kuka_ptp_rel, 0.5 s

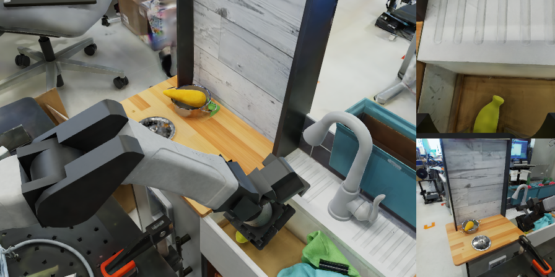R joints -14 179 134 -18 -17 -14, 563 -99 -71, 49 17 -85, 11 -98 -14, 49. Camera 238 -378 626, 43 56 -71, 79 -61 0

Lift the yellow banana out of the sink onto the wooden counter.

PTP_REL {A1 0.14, A2 0.03, A3 0.17, A4 -0.16, A5 0.30, A6 -0.19}
GRIP(24.9)
